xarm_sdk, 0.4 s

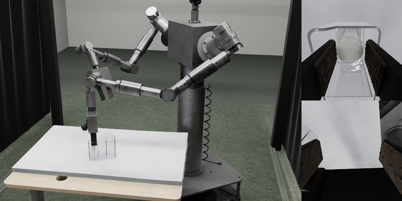R 512 -75 215, -19 42 -89, -78 -61 -12, 67. L 659 181 91, -1 0 -100, -25 -97 0, 31. Base. Camera 1019 1714 866, -37 -86 -34, -92 39 0
right.set_servo_cartesian([512.0, -74.7, 215.2, -172.3, 26.5, -48.4])
right.set_gripper_position(727)
left.set_servo_cartesian([659.4, 181.3, 91.5, -179.9, 0.4, -14.2])
left.set_gripper_position(340)
base.move(0.0, 0.0, 0.0)

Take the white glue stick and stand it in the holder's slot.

right.set_servo_cartesian([512.0, -74.7, 215.2, -172.2, 26.5, -48.3])
right.set_gripper_position(728)
left.set_servo_cartesian([657.9, 178.5, 143.3, -179.8, 0.6, -14.2])
left.set_gripper_position(541)
